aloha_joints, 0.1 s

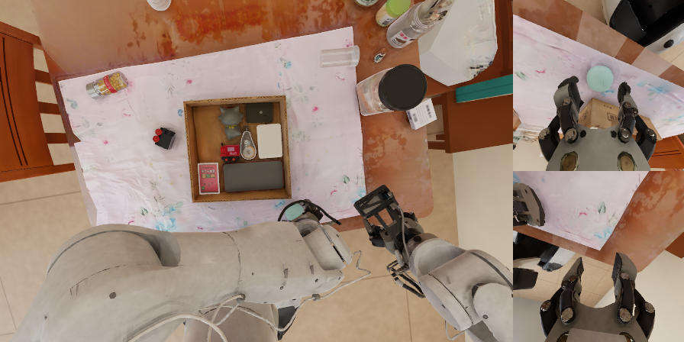R joints 4 -14 -20 -123 -14 6 63, 316 -270 114, 12 12 -98, 71 -71 0, 54. L joints -6 -105 36 -81 24 -30 -43, 259 -101 38, -2 -3 -100, -71 70 -1, 67. Camera 444 44 706, -13 -2 -99, 18 -98 0
[-0.110, -1.834, 0.630, -1.414, 0.424, -0.525, -0.759, 0.56, 0.075, -0.250, -0.350, -2.148, -0.250, 0.107, 1.094, 0.45]

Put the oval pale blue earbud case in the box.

[0.005, -1.815, 0.604, -1.354, 0.511, -0.551, -0.794, 0.55, 0.075, -0.250, -0.350, -2.148, -0.250, 0.107, 1.094, 0.44]
